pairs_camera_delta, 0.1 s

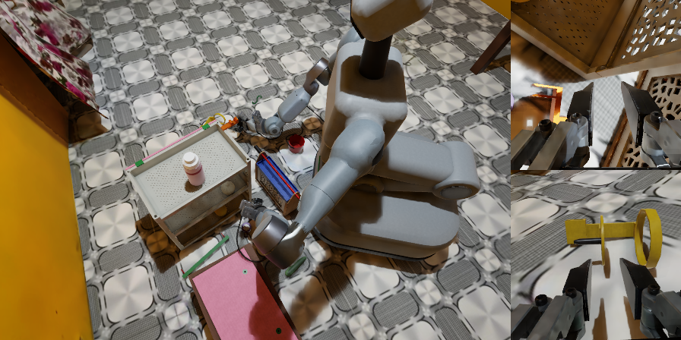R -163 -257 1639, -87 -9 48, 38 -75 55, 26. L -19 152 1347, -23 -15 96, 34 -94 -6, 23. Camera 1366, 0 -50 -87

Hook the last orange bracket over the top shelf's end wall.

R: rotation rx=+0.1 ry=+0.0 rz=+0.0 grip=+1 | L: position x=+14 y=+6 z=+26 rotation rx=-10.0 ry=+3.9 rz=+1.8 grip=+1
